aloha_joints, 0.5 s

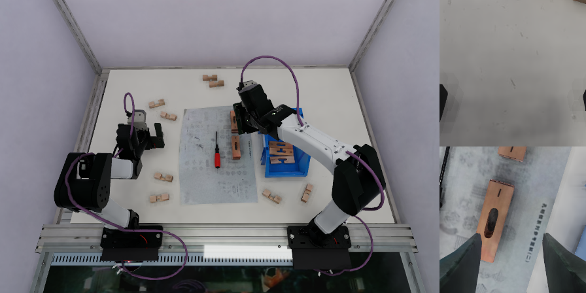R joints 37 94 73 -29 10 16, 348 -70 150, 63 25 -74, 31 -95 -6, 40. L joints -2 90 22 46 2 -1, 379 286 47, 92 -6 -38, -5 -100 4, 87. Camera -173 1 948, 48 2 -88, 1 -100 -2
[-0.030, 1.576, 0.383, 0.802, 0.043, -0.021, 1.00, 0.643, 1.634, 1.282, -0.500, 0.171, 0.284, 0.46]

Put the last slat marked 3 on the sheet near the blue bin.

[-0.030, 1.576, 0.383, 0.802, 0.043, -0.021, 1.00, 0.274, 1.480, 1.304, -0.959, -0.533, -0.756, 0.45]
